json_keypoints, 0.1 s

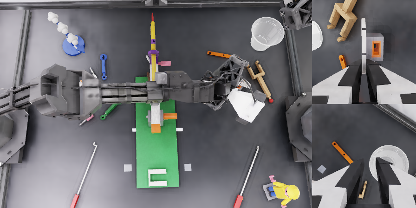R 237 -300 261, 53 37 -76, 58 -81 1, 14. L 141 -221 50, 41 -54 -73, -62 42 -66, 4. Camera -156 -7 800, 29 1 -96, -1 -100 -1
{"right": {"points": [174.1, -344.8, 352.5, 227.2, -286.2, 260.7, 247.1, -313.7, 260.9]}, "left": {"points": [91.6, -155.7, 138.1, 133.9, -215.8, 42.5, 148.7, -225.7, 58.2]}}

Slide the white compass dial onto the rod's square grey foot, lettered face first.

{"right": {"points": [174.1, -344.8, 352.5, 226.9, -285.9, 260.6, 247.3, -314.1, 260.8]}, "left": {"points": [90.8, -157.4, 167.2, 135.1, -221.7, 75.5, 147.4, -229.5, 89.2]}}
